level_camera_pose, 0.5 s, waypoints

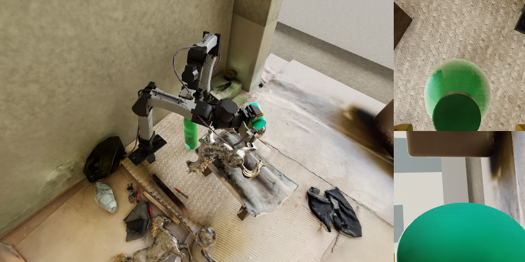R 248 720 590, 94 25 24, -23 97 -13, 63. L -34 819 769, -16 91 -40, -94 -1 35, 54. Camera 1197, 0 80 60, 100 0 0
R562680397594525524477597487063 L491705442484591460406499535054

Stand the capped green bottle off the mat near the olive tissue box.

R562680397594525524477597487023 L492710441486591461406500534054
